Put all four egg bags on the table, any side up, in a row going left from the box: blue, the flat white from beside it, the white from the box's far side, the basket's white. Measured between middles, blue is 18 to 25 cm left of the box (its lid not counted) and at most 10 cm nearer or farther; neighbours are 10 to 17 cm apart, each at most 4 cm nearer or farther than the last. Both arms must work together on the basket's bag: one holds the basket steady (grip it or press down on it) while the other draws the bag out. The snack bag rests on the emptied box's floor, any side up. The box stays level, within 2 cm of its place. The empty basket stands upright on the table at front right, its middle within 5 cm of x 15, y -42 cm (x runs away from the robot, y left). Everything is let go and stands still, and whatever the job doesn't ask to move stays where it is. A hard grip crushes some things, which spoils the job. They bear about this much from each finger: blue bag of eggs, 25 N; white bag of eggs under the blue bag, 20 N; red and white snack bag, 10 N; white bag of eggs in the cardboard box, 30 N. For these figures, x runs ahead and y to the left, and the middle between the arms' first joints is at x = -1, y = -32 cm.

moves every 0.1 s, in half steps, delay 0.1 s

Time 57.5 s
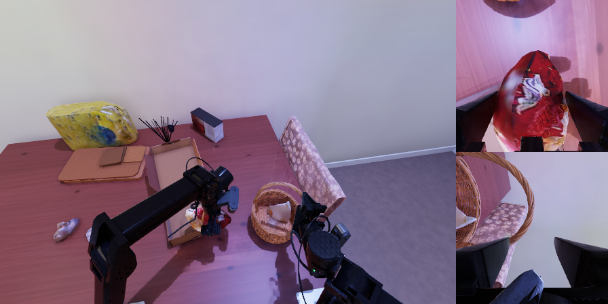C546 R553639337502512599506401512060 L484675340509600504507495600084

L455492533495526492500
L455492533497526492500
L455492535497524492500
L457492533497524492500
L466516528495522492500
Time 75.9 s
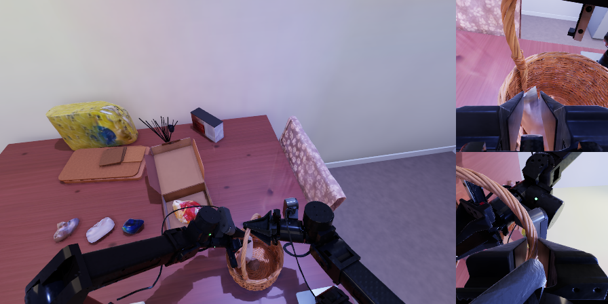C546 R509640316402510516491401508013 L516672319583553519473507596019

R502506506
R502504506 L492474503497500492500
R502504506 L483450507493500483500
R502506506 L479428507490500475500
R502504506 L479426507486500473500
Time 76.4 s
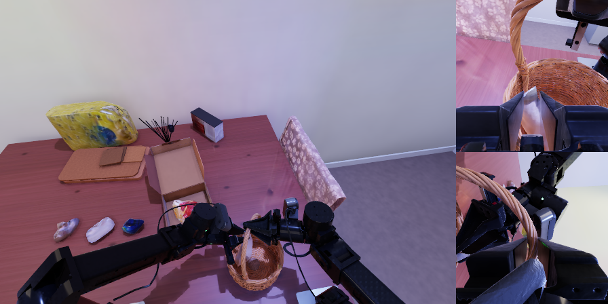C546 R509640316402510516491401508013 L513665321587546518474512596019

R502504506 L478422504486500473500
R502504506 L473418508488500475500
R502506506 L471412510489502479500
R502506506 L469410512491502481500
R502504506 L451422510491496485500
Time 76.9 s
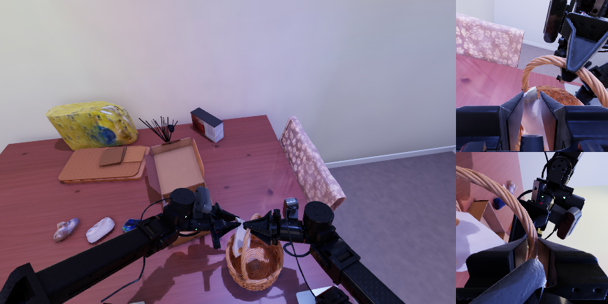C546 R509640316402510516491401508013 L506646324594531515477524594019

R502504506 L433434511491490489500
R502506506 L423462508492484495500
R502506506 L423484506494482500500
R502504506 L423500504494482504500
R502504506 L450504502496488504500
